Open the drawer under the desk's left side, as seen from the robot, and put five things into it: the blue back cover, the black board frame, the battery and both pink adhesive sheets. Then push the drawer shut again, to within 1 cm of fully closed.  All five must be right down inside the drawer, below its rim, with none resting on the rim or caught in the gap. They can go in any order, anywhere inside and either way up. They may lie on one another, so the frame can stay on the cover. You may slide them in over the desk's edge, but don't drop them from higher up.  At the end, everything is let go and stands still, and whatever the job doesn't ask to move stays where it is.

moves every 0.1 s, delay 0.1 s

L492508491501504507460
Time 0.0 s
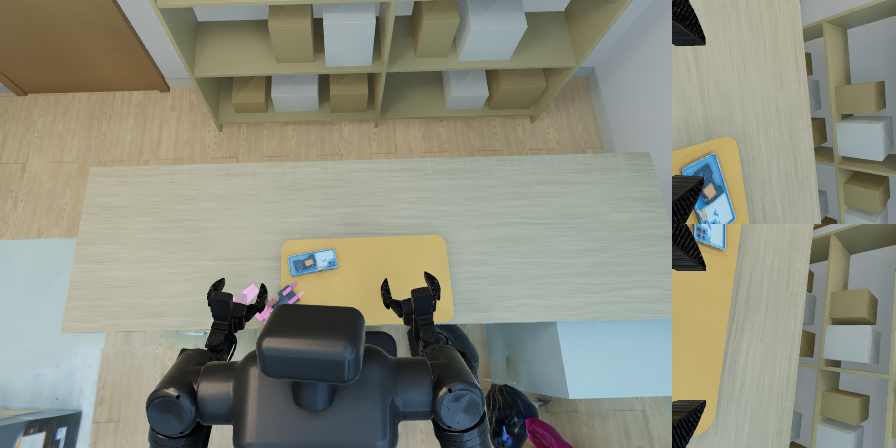C571 R548797316489555583599497516106e568729184 L432798311509557581599504486104e416729181

L484516482501508514460
L481524475500510517460e464478500
L480523475500510517460e464480502
L482523474500511517476
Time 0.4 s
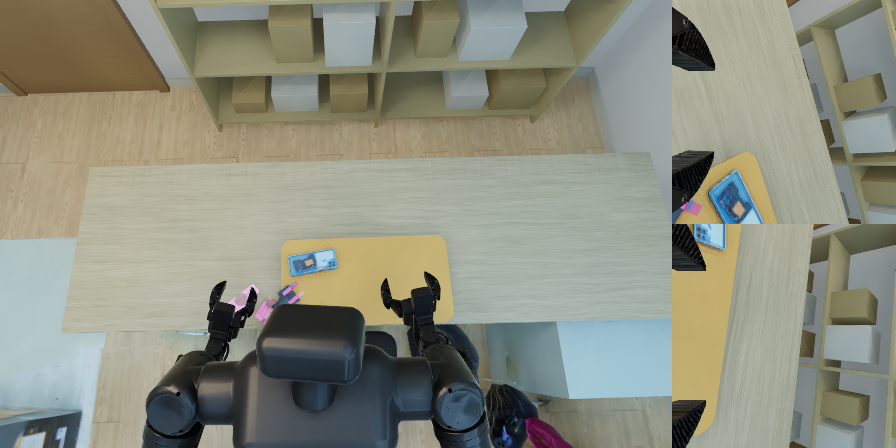C571 R548797316489555583599497516106e568729184 L424805303506558581592528473058e408724180

L482523475500511517486
L481523475500511517495
L480522475500510517500
L479523475500510517500
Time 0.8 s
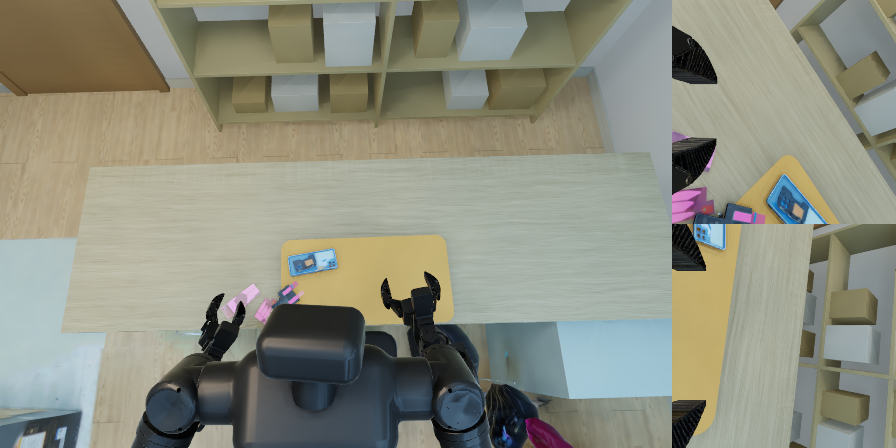C571 R548797316489555583599497516106e568729184 L418812295504558581580547462049e401719181

L480522476500510516500
L481522475500510516500
L481522475501510517500
L481523475501510517500
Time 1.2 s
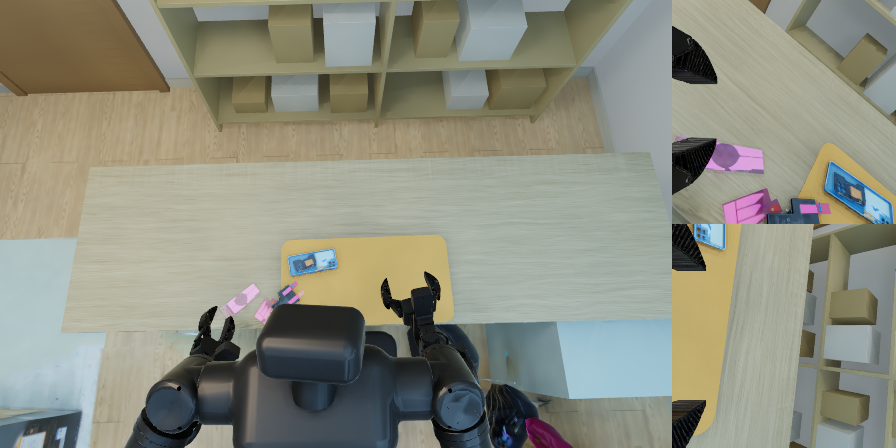C571 R548797316489555583599497516106e568729184 L410820286502557582560565453049e396717183

L481523475500510516500
L482522477500510516500
L481521477500510517500
L480522477501510517500
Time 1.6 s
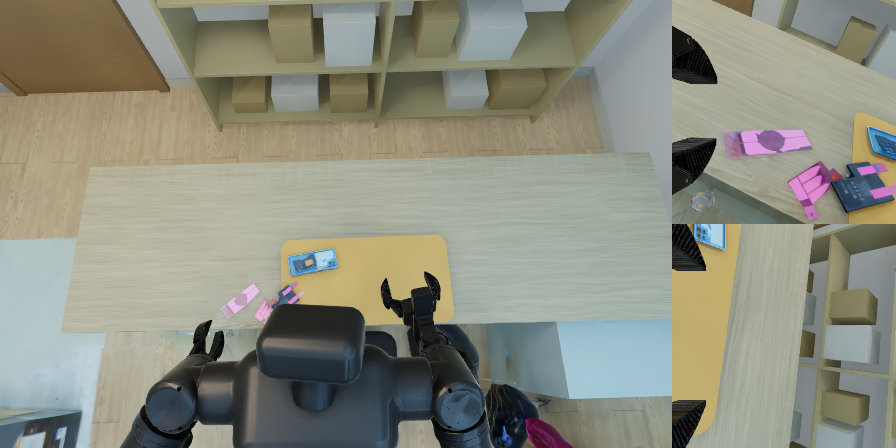C571 R548797316489555583599497516106e568729184 L403828277500557582535577447049e394718185

L480523478501510516500
L479526481500509514500
L479527484500508513500
L478528489500506511500
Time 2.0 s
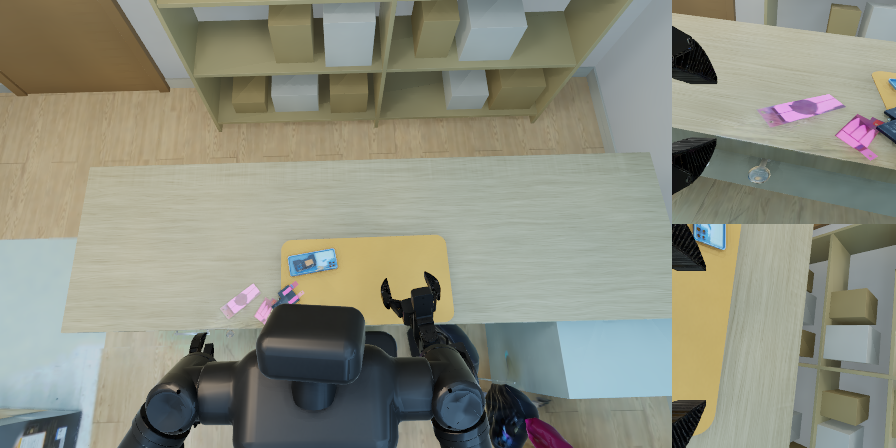C571 R548797316489555583599497516106e568729184 L395837269499556583511583445049e393722188

L479530492500505509500
L487518497500503505500
L490517500
L490518502500501501500
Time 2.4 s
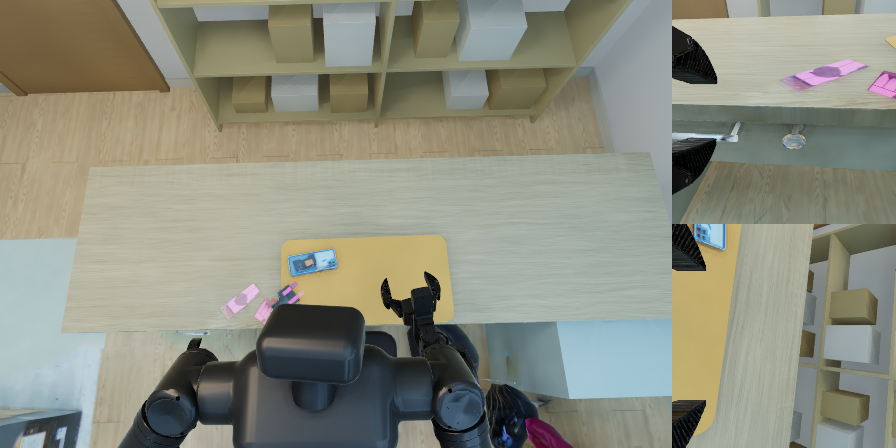C571 R548797316489555583599497516106e568729184 L388847267498555583502583445049e393729194

L487519502500501502500
L493512501
L495510501
L496510502
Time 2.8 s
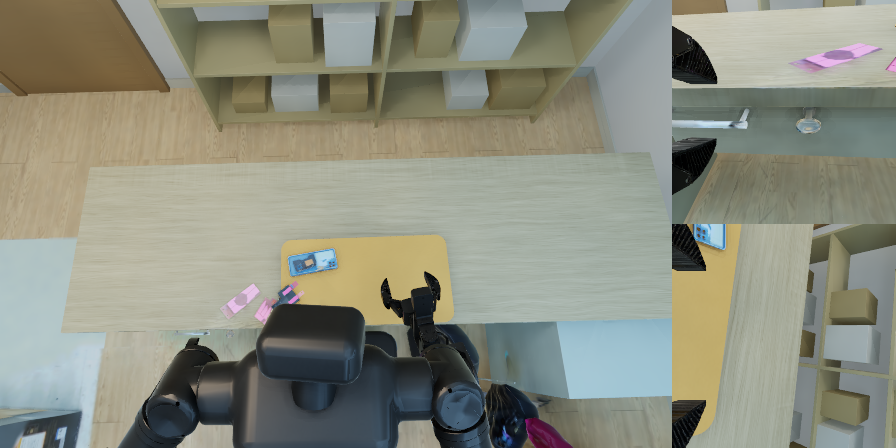C571 R548797316489555583599497516106e568729184 L384852268498555583501583445049e393734198

L495510502
L497509501
L497508500
L498507501
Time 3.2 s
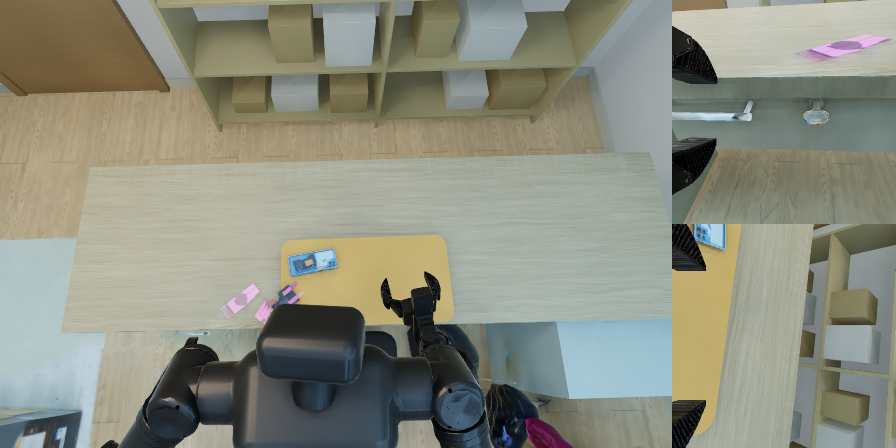C571 R548797316489555583599497516106e568729184 L383855269497555583501583445049e394737200

L497507501
L498507501
L499505500
L500502500
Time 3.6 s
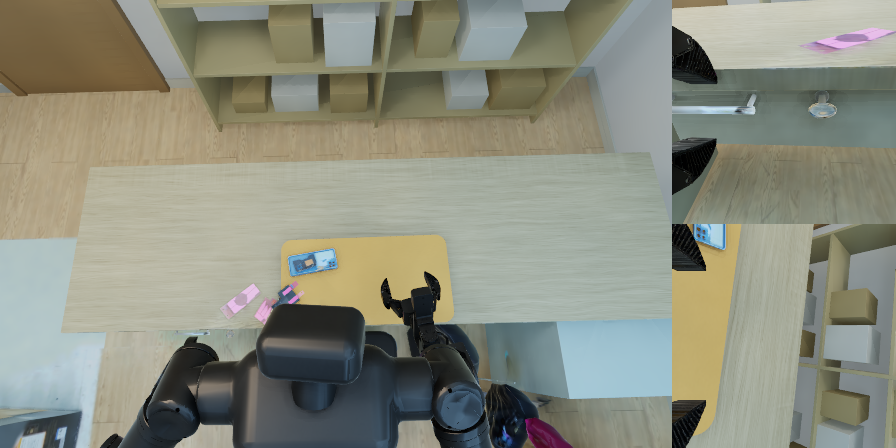C571 R548797316489555583599497516106e568729184 L381857269497555583501583445049e394739202

hold
hold
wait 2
L502504505501500500471
L503507509502500500471
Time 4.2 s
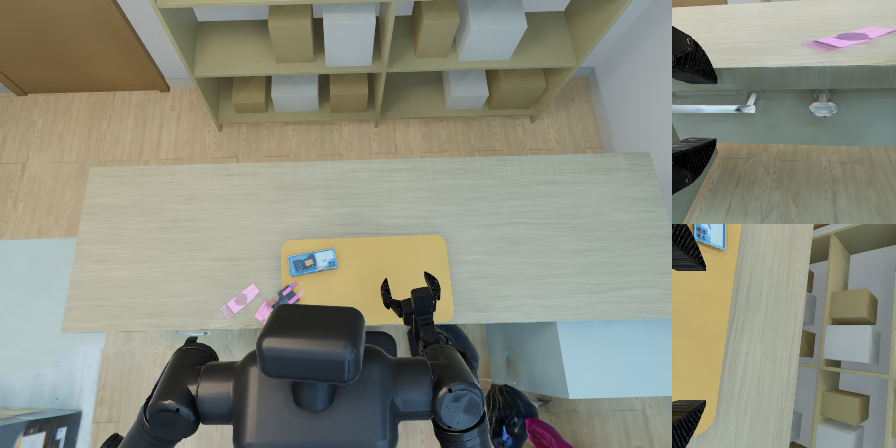C571 R548797316489555583599497516106e568729184 L381858270497555583500583445043e395740203

L504507511503500500478
L502504507502500500491
L501504506
L500504506
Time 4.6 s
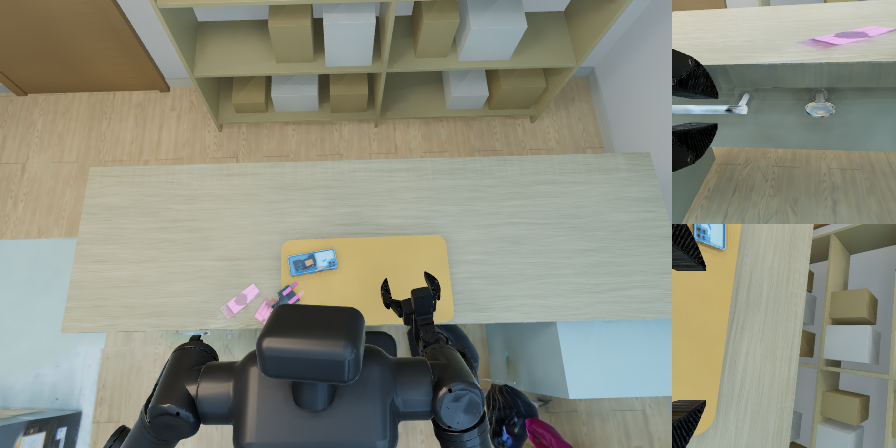C571 R548797316489555583599497516106e568729184 L382860273497553585500585447021e396743207

L501504506
L501504506
L501505506
L501504505
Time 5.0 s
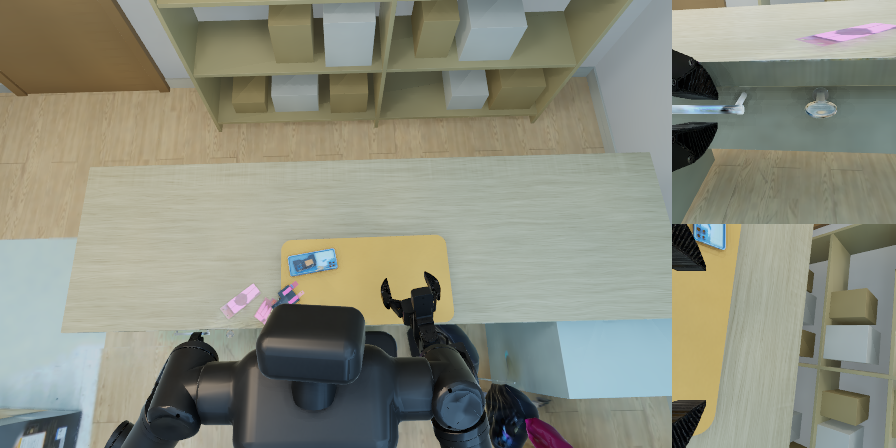C571 R548797316489555583599497516106e568729184 L382861276497553585500585447021e397745208

L501502503
hold
hold
hold
L500501500500500500480
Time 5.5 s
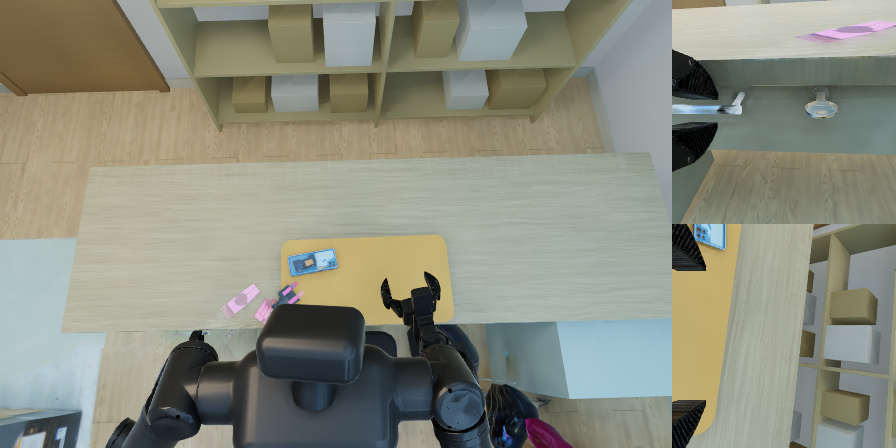C571 R548797316489555583599497516106e568729184 L382861276497553585500585447021e397745209

L500501500500500500480
L500500500500500500486
L500501498500500500490
L500501498500500500490
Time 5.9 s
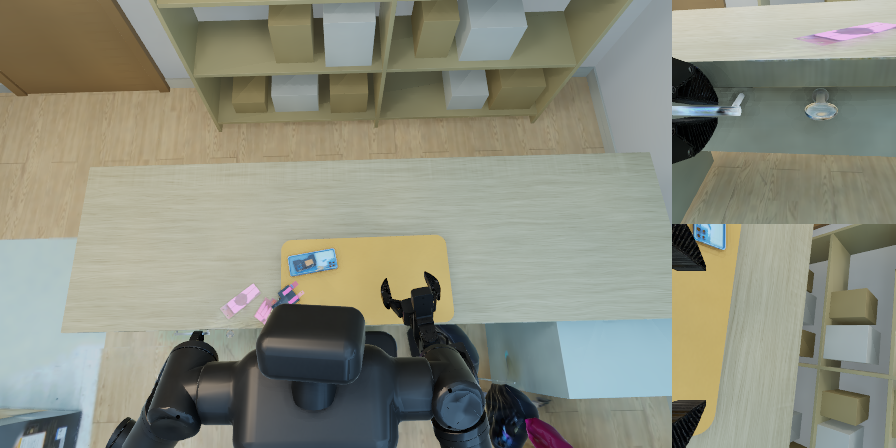C571 R548797316489555583599497516106e568729184 L382861277497552585501585448011e397745209

L500501498499500500489
L500501495
L500501491
L500501486
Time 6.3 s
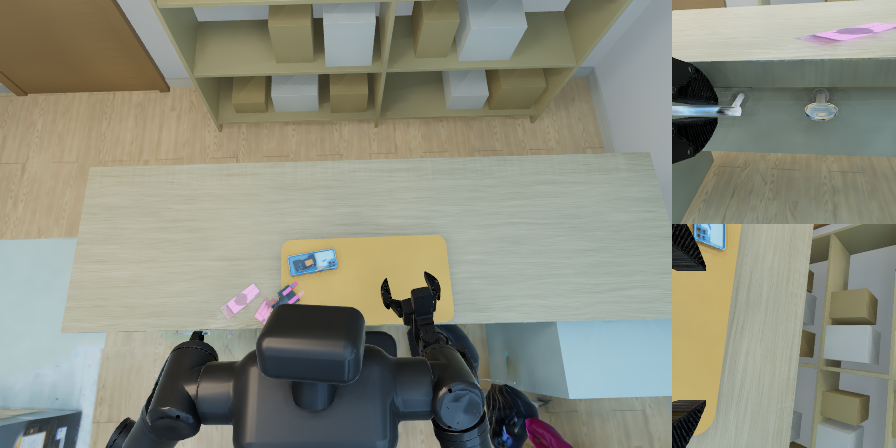C571 R548797316489555583599497516106e568729184 L382861275497552585501585448011e397745208

L500500483
L500500474497501500490
L499501466496501500490
L499501462495500500490
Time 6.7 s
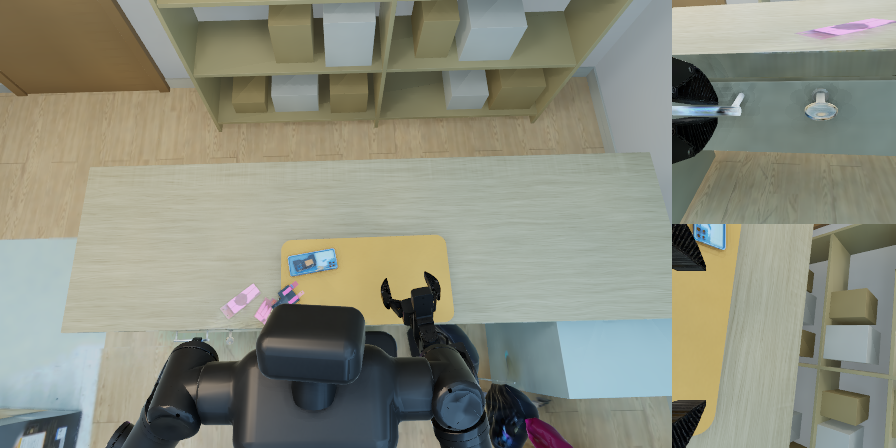C571 R548797316489555583599497516106e568729184 L383861268498554584501584446011e397743206

L499501462495500500490
L499501461495500500490
L499501461495500500490
L499501460495500500490
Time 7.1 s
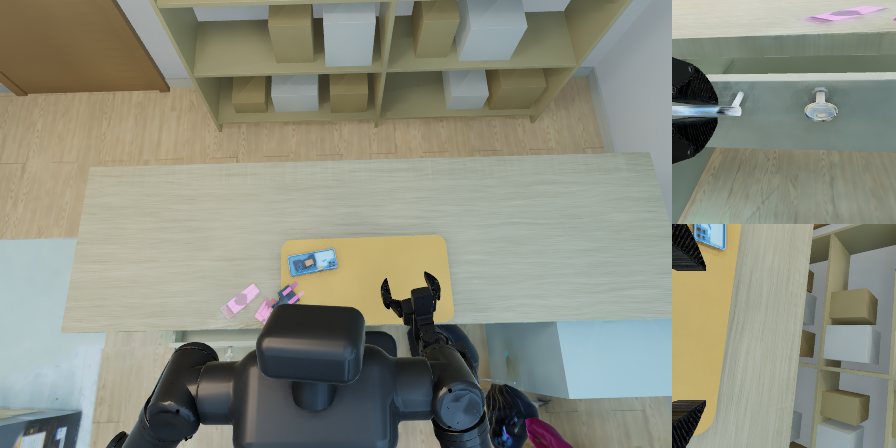C571 R548797316489555583599497516106e568729184 L383861255498559581501581441011e397740202

L499501460494500500490
L499501460494500500490
L499501460495501500490
L499501460495501500490
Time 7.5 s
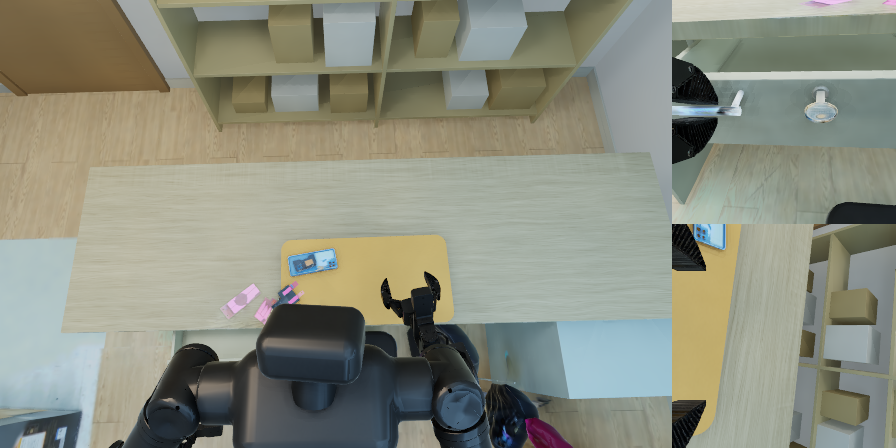C571 R548797316489555583599497516106e568729184 L383861239499564577501577436012e397737198

L499501460494500501490
L499501463494500501490
L499501467495500501490
L499501473496500500490
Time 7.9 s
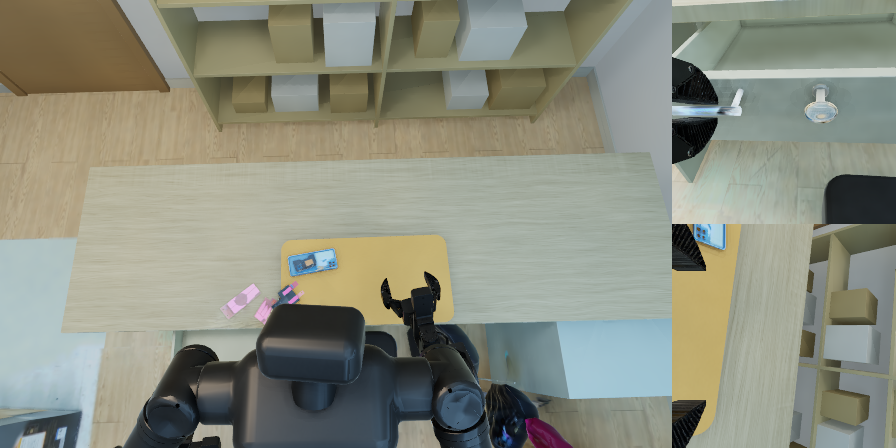C571 R548797316489555583599497516106e568729184 L383861228498568573501573432012e397736196

L499501482
L499501484
L498501485498500501490
L498501485
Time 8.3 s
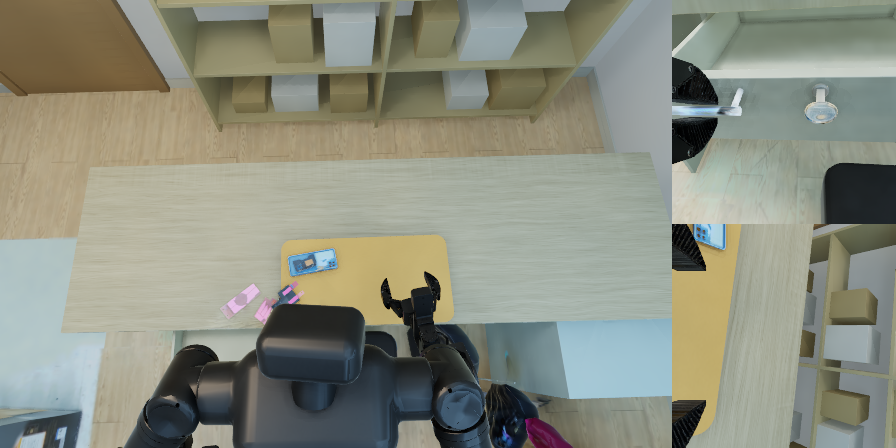C571 R548797316489555583599497516106e568729184 L383861224498569572501572431012e398735195

L499501487497500500490
L499501487
L499501487
L498501488
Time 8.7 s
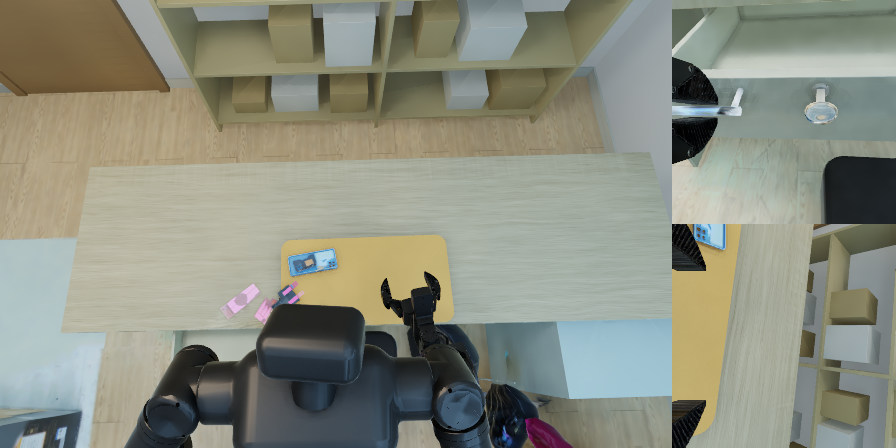C571 R548797316489555583599497516106e568729184 L383861220499570571501571430012e398735195

L498501489498500501490
L498501493
L499501495
L499501496
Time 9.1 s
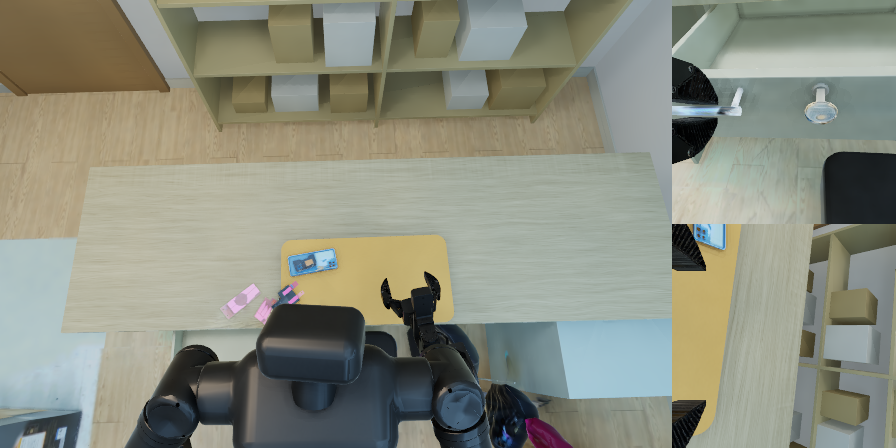C571 R548797316489555583599497516106e568729184 L383861218498571571501571429012e399735195

L498501497
L498501497
L499501497
L499501497
L498501497
L498501497499500500514
L499501497499500500511
L499501497499500500510
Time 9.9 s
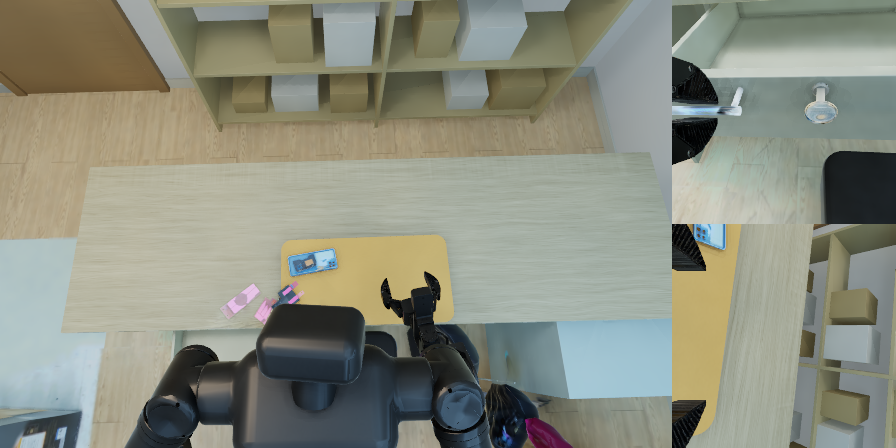C571 R548797316489555583599497516106e568729184 L383862218498572570501570428019e399735194

hold
hold
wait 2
L501488496
L501477491
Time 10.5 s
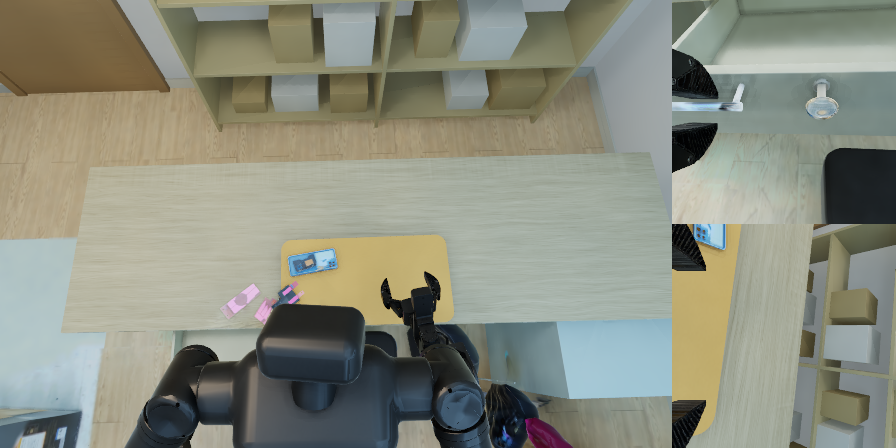C571 R548797316489555583599497516106e568729184 L384859217499571570501570429022e397730192

L500463492
L500455499
L503463507499500500500
L505475511497500500500
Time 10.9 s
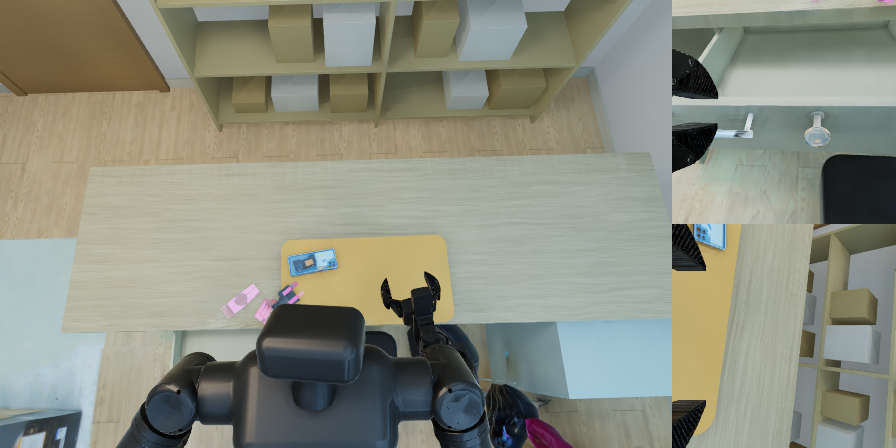C571 R548797316489555583599497516106e568729184 L385845216498573568501568427022e391716186

L509483522496499500500
L511487529494499500500
L514492534494498499500
L514495536494498499500
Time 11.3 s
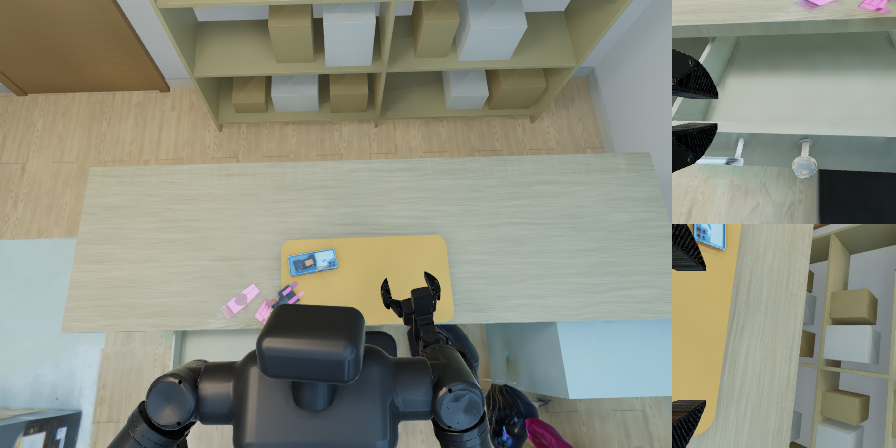C571 R548797316489555583599497516106e568729184 L388842225497579562502562421022e388707185

L514497536494499499500
L514497537494499499500
L514497537494499499500
L515497538494499499500
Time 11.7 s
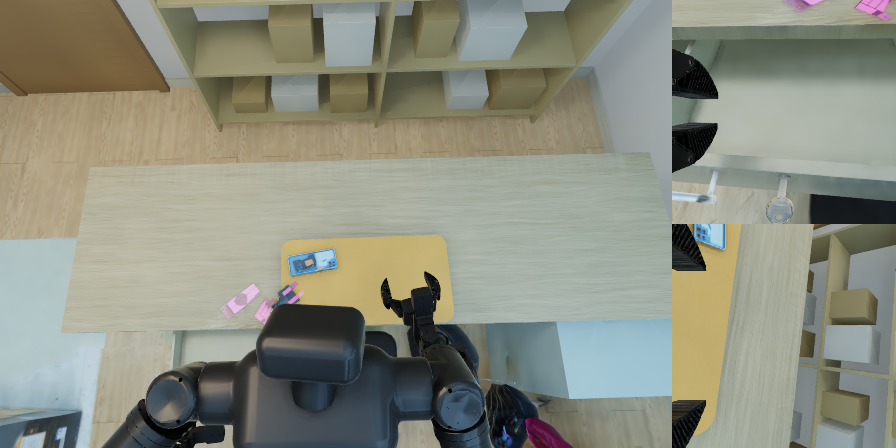C571 R548797316489555583599497516106e568729184 L393842238497585552505553415022e385705187

L514497538494499500500
L514497539495498500500
L515497539495498499500
L516498538494499499500
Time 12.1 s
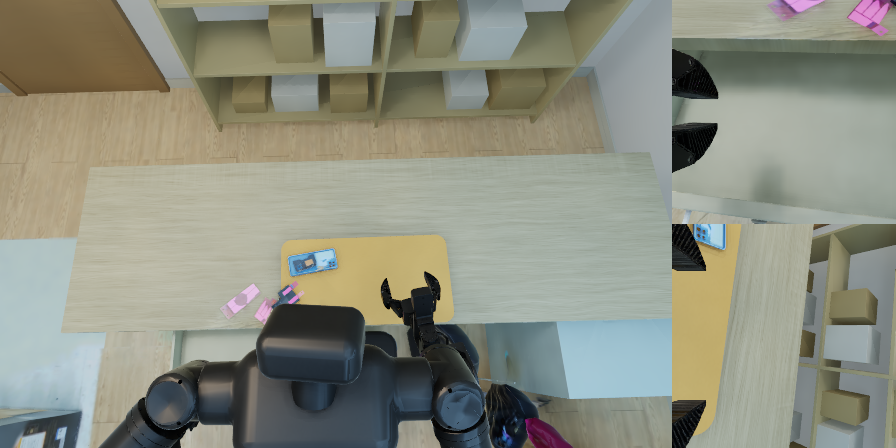C571 R548797316489555583599497516106e568729184 L398841251496590543507543410022e384709190

L516498538494499499500
L516497539494499499500
L516497539494499499500
L516497540495499499500
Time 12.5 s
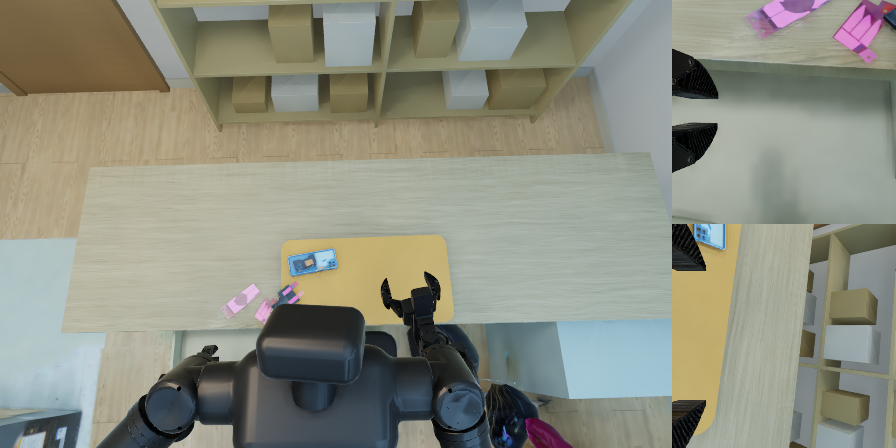C571 R548797316489555583599497516106e568729184 L404841264497595532509532406022e382717195

L516498539495499499500
L516498539494499499500
L516497539494499499500
L516497540495499499500
